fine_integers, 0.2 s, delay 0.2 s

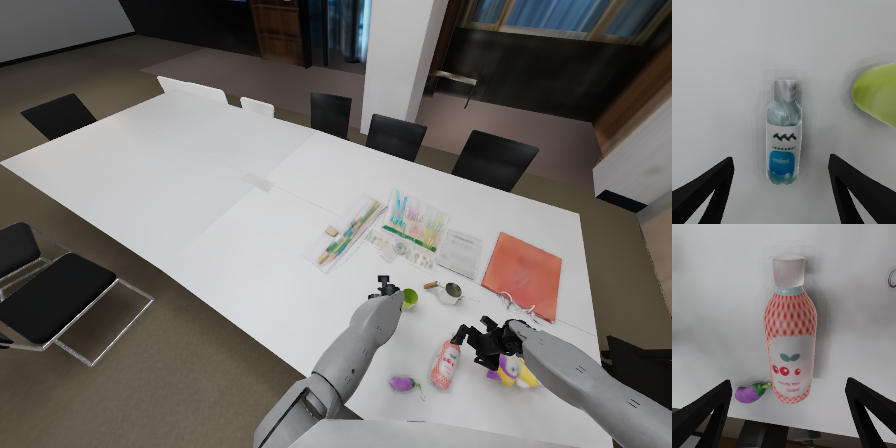R 309 -378 124, 0 26 -96, -60 -77 -21, 89. L 466 -116 97, 20 -5 -98, -2 -100 5, 72. Base. Camera 156 59 1007, 63 1 -78, 1 -100 -1
30912,-37779,12375,-27367,9200,1218,8928,46585,-11631,9743,30781,-161,3095,7208,0,0,0

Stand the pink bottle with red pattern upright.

30935,-37779,12372,-27371,9189,1202,8984,47292,-11912,9803,31107,-492,2761,7126,0,0,-2
